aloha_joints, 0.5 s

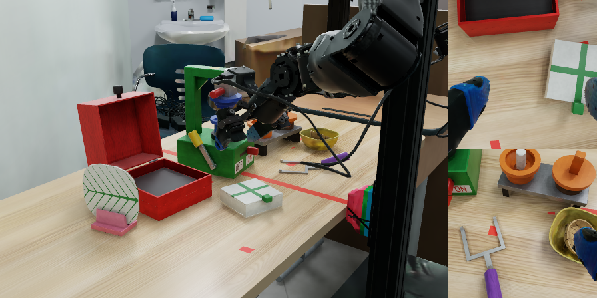R joints -44 48 -12 121 36 -22 -2, 226 -183 187, 85 13 -50, 14 -99 -1, 94. L joints 29 -57 13 121 -45 23 29, 240 197 164, 67 -11 -74, -19 -98 -3, 70. Camera -266 912 470, 56 -75 -34, -80 -60 -1
[0.504, -0.990, 0.227, 2.120, -0.781, 0.409, 0.509, 0.74, -0.769, 0.845, -0.203, 2.119, 0.635, -0.381, -0.029, 1.00]

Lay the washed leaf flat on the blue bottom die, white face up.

[0.457, -0.890, 0.165, 1.859, -0.823, 0.323, 0.313, 0.64, -0.769, 0.845, -0.203, 2.119, 0.635, -0.381, -0.029, 1.00]
